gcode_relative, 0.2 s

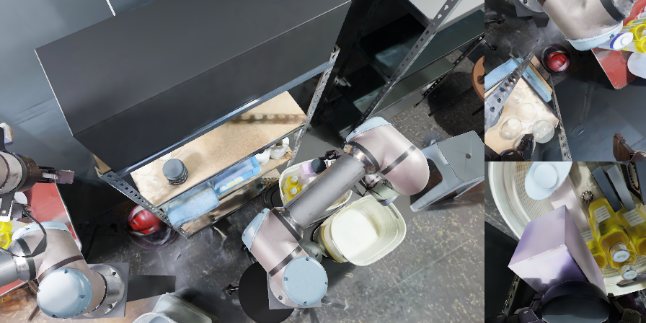R 521 -552 -367, 19 61 -77, -95 30 0, 72. L 268 305 378, 32 13 -94, 12 98 17, 88. Camera 14 -145 1057, 36 -2 -93, -5 -100 0

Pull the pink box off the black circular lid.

T1 G91 G1 X-1.1 Y0.3 Z9.8 A0.3 B0.1 C0.4 S31.8
T2 G91 G1 X-9.4 Y-4.9 Z-5.2 A0.8 B1.1 C-0.4 S87.6
